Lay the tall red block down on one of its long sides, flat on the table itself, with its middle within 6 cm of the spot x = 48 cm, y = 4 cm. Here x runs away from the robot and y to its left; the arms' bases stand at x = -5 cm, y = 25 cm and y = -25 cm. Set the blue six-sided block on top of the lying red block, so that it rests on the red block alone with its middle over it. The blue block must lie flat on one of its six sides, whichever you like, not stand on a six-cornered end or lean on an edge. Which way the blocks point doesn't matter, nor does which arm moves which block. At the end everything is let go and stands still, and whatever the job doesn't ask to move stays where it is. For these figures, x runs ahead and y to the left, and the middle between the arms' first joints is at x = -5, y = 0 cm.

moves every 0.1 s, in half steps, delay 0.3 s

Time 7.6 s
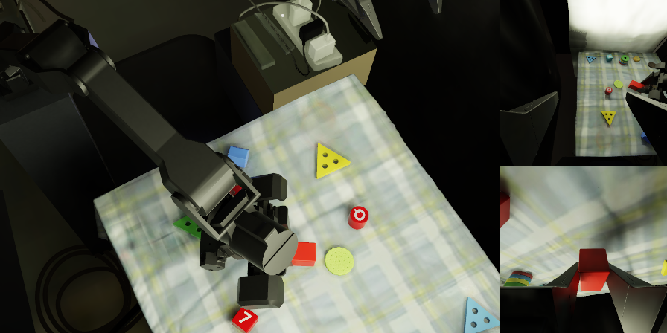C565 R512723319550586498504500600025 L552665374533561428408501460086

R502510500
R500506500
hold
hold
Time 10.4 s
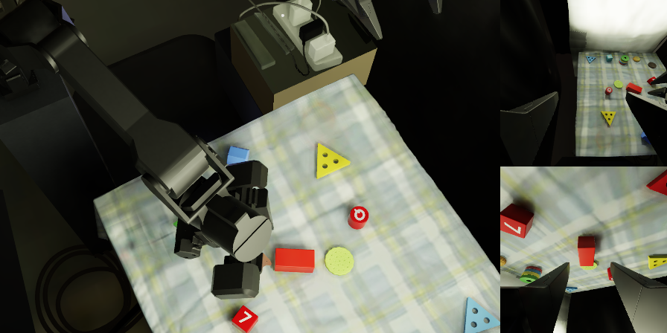C565 R502712321550587495508501600050 L552665374533561428408501460086

R379484536496516503500
R383492535498516502500
R384494533498518502500
R415498525500514500500
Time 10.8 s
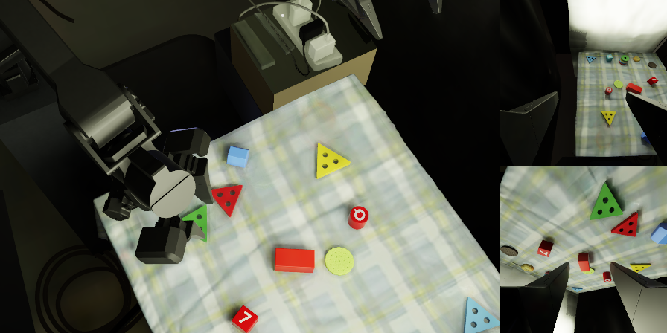C565 R479704328546588487518505598050 L552665374533561428408501460086

R446502517500510500500
R479500506
R494500503
hold
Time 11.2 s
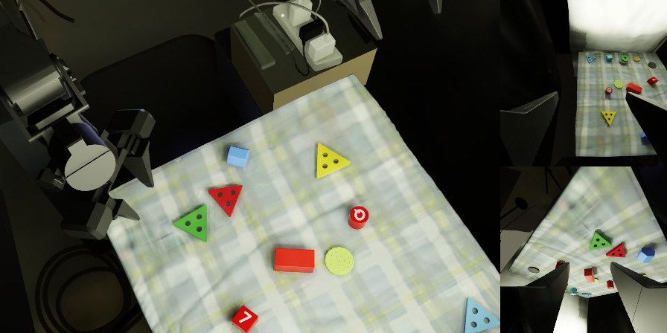C565 R460703334543589482528506596050 L552665374533561428408501460086

hold
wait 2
L485516499500504500478
L471530496500510500478
L439566492498520498490
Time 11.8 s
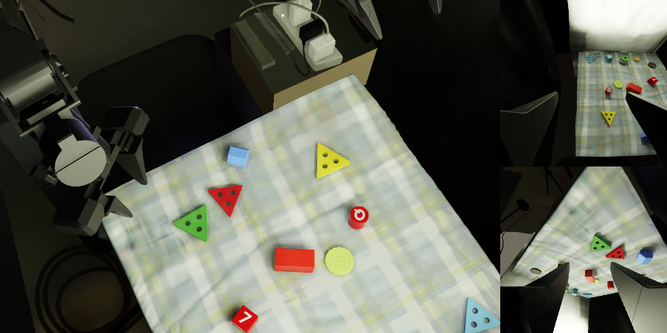C565 R458702334543588481529506595050 L552665374533561428408501460086

L416588488496530499509
L406602488498534498500
L406598488498534498500
L406600488496534499500
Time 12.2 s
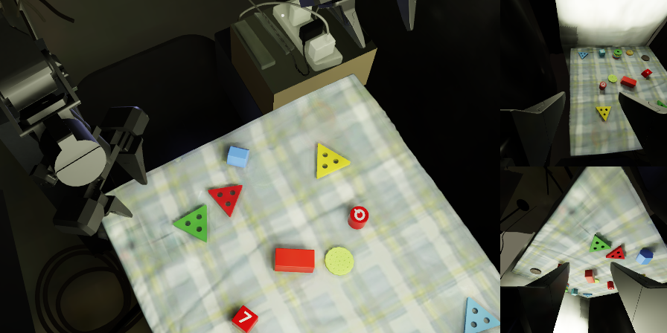C565 R458703335543588481529506595050 L543674373526560424405502469065

L404600488496534499500
L404600490496534499500
L404598488496536499500
L410598489496534499500
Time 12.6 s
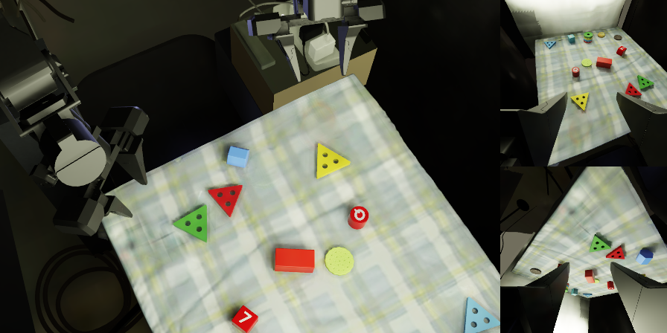C565 R458703335543588481529506595050 L524695371507559419400502492062

L410594489496532499500
L433568493498524498500
L458540496498514498500
L485516497498506500500
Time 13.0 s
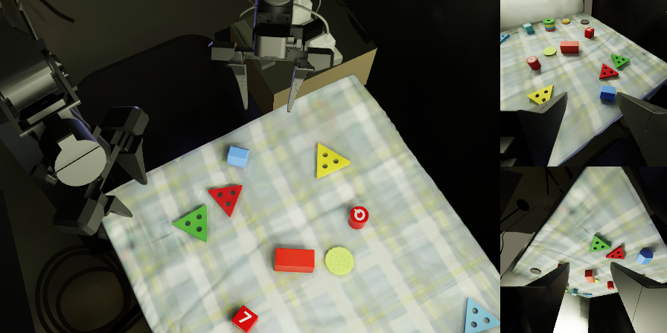C565 R458703335543588481529506595050 L504715369488556418401503516062

L496506499
hold
hold
hold
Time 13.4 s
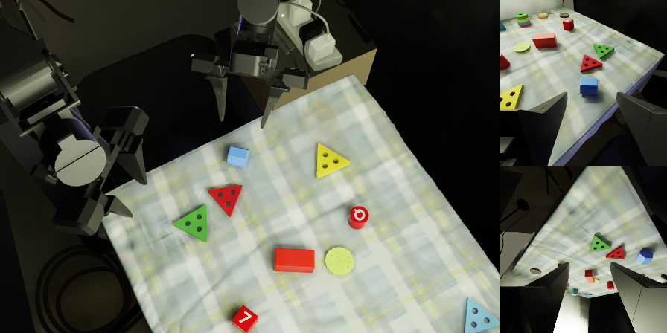C565 R458703335543588481529506595050 L497722368480555419403503526062

hold
L500510490
L500520482500502500500
L495530466500508498500
L493538453500510498500
L491534455498506498500
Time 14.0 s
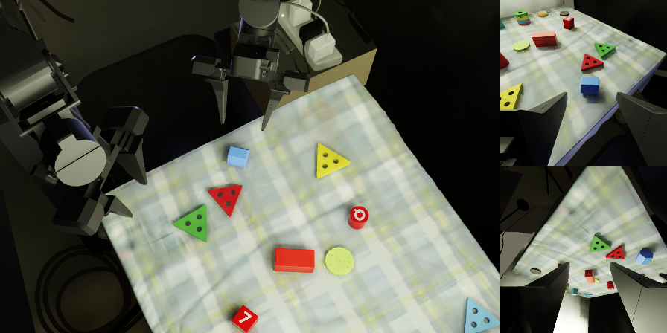C565 R458703335543588481529506595050 L497724367480555419403503526062

L491528465
L493518477
L495510483500502500500
L498504492500502500460
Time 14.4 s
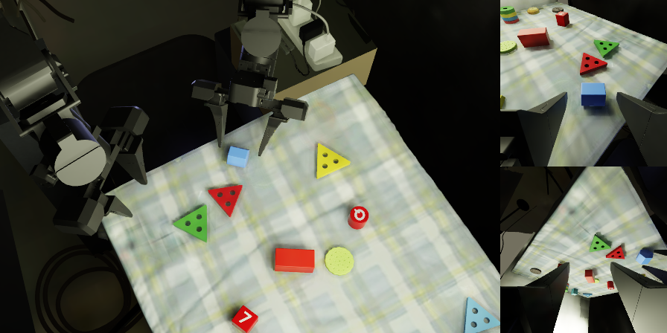C565 R458703335543588481529506595050 L495731359477555420405504531062

L500502498500502500460
L500500500500500500463
L500500500500500500484
L500500500500500500486
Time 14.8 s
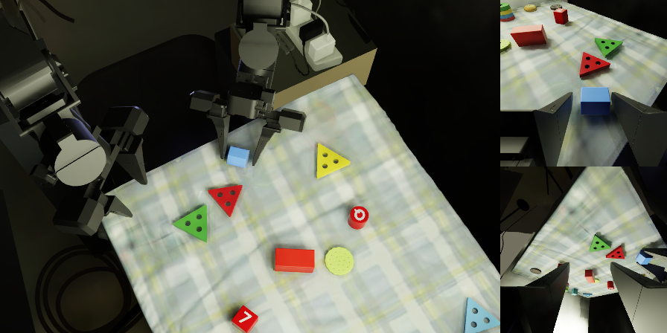C565 R458703335543588481529506595050 L495733357477555420405504531038

L500500500500500500486
L500500500500500500486
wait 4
L502484498
L502472498
L512440479500496500490
L524416465500492500490
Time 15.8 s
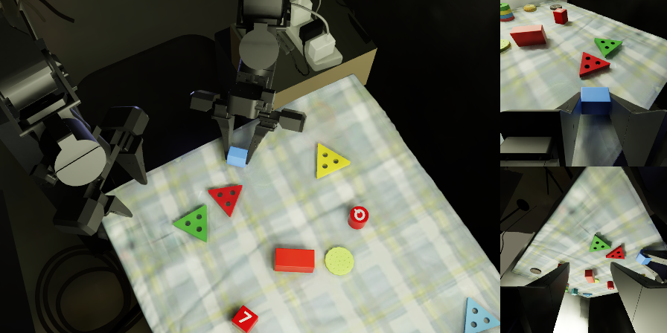C565 R458703335543588481529506595050 L495732357476555420405504531026

L543422437500488500490
L552442421500486500490
L559464407498486500490
L563480404500486500490
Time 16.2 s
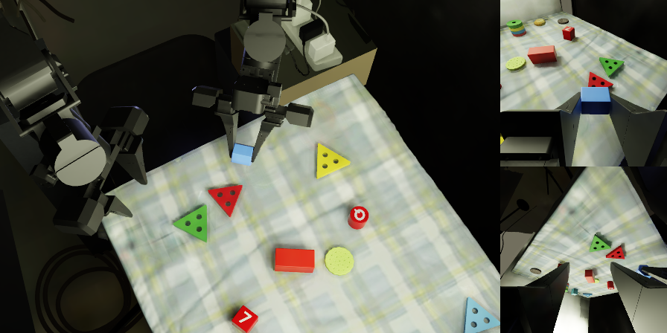C565 R458703335543588481529506595050 L498721351479555419404504528026

L561498405500488500490
L559506407500490500490
L538516435500494500490
L523520463
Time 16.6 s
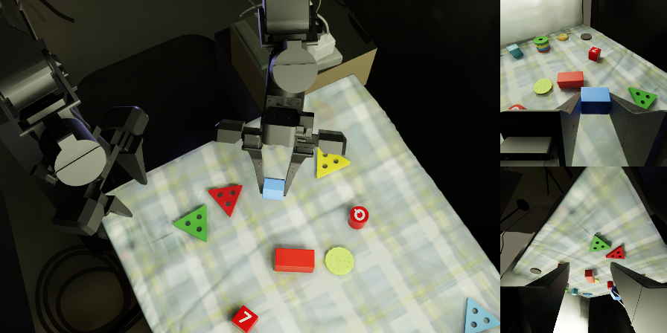C565 R458703335543588481529506595050 L510715333487555417402504518026

L508514486
L503504495
hold
hold
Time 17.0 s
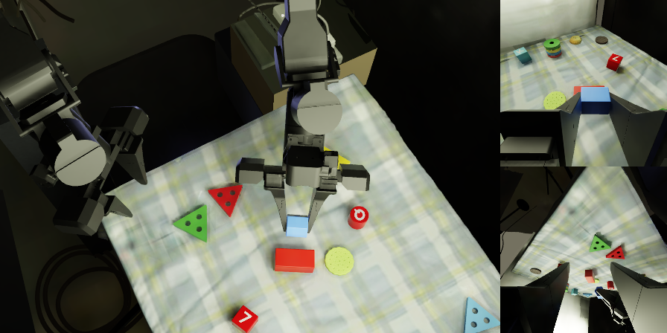C565 R458703335543588481529506595050 L517718321491555417401504514026

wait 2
L498504492
L501506484
L499512474500498502490
L499516465
L500522467
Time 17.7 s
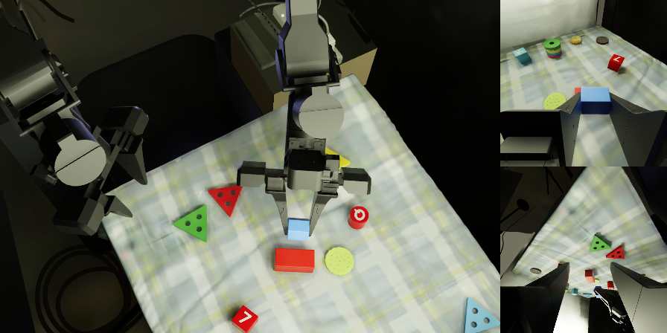C565 R458703335543588481529506595050 L518718320491555417401504514026

L501524473
L501522484
L500520490
L499514494
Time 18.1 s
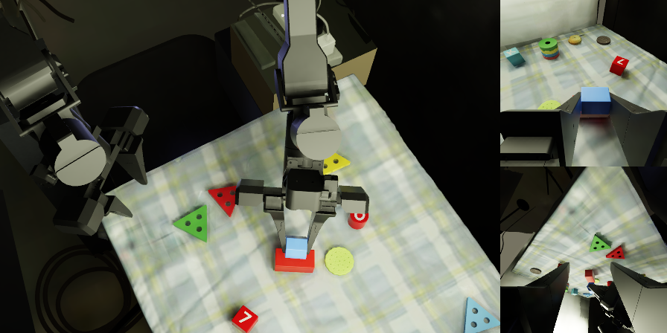C565 R458703335543588481529506595050 L517722314490555417401503514026

L501510496
L502504500
hold
hold
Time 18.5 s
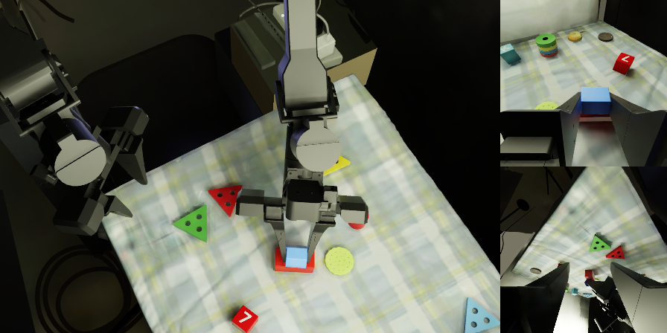C565 R458703335543588481529506595050 L517726312490555417401503514026

L502504502
L502504502
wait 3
L500502500498500500524
L500502500498500500524
L501496506500500500519
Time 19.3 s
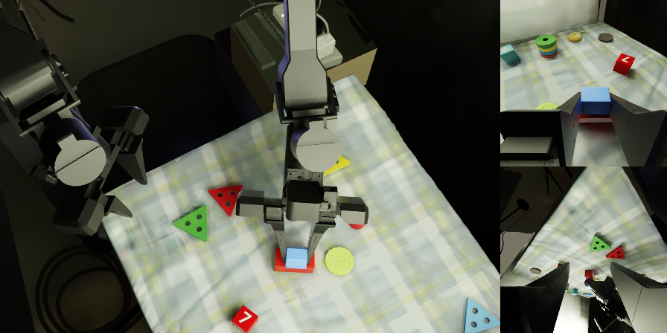C565 R458703335543588481529506595050 L517726312490555417401503514026

L502482510
L501464526
L502450540500498500500
L501440555
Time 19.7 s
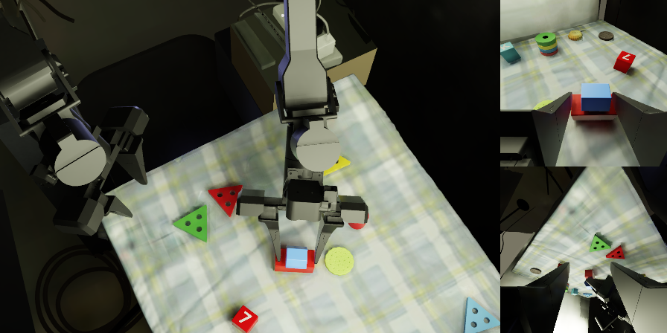C565 R458703335543588481529506595050 L517726313491555417401503513050

L502436563
L501450547498498498500
L501470528
L498486511
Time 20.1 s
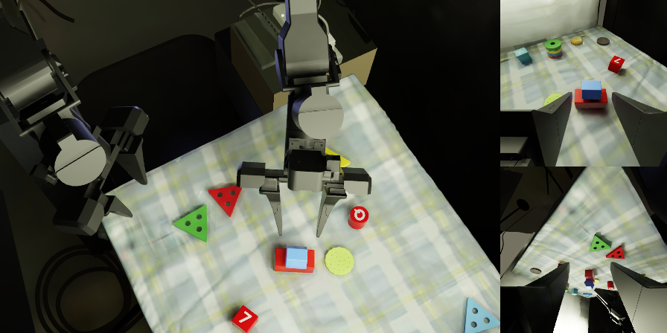C565 R458703335543588481529506595050 L518714323492556417401503512050

L499494504
hold
hold
hold
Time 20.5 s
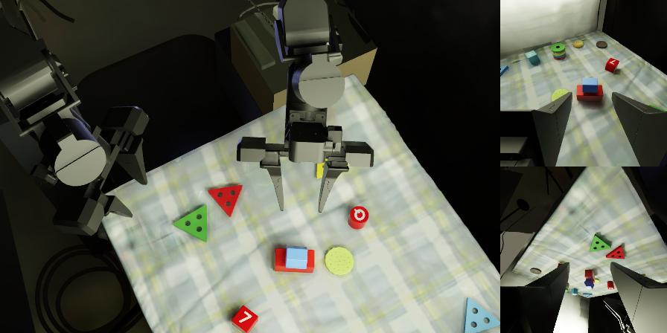C565 R458703335543588481529506595050 L518710327492555417401504511050

L500496498
hold
hold
hold
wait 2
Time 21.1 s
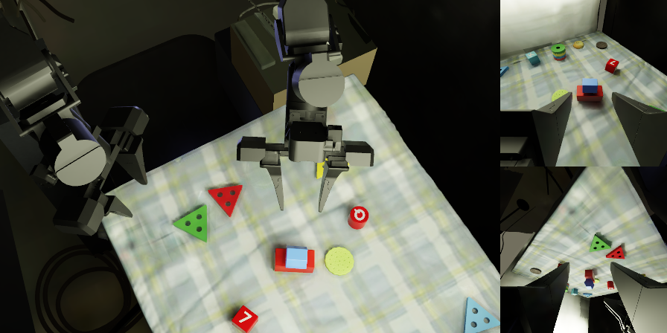C565 R458703335543588481529506595050 L518710327492555417401504511050

hold
hold
hold
hold
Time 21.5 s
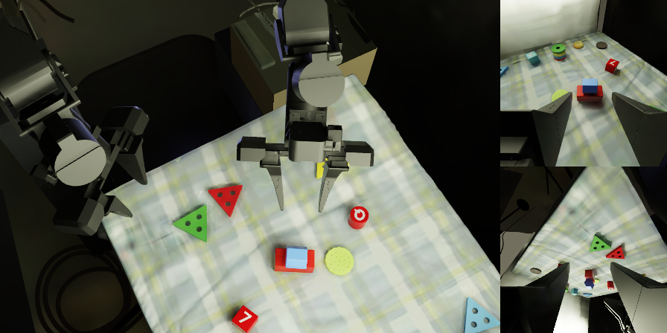C565 R458703335543588481529506595050 L518710327492555417401504511050

hold
hold
hold
hold
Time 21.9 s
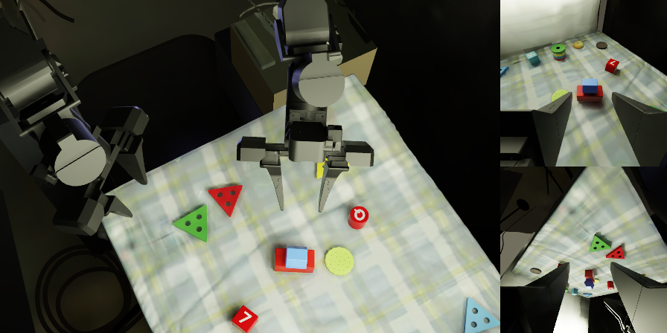C565 R458703335543588481529506595050 L518710327492555417401504511050

done
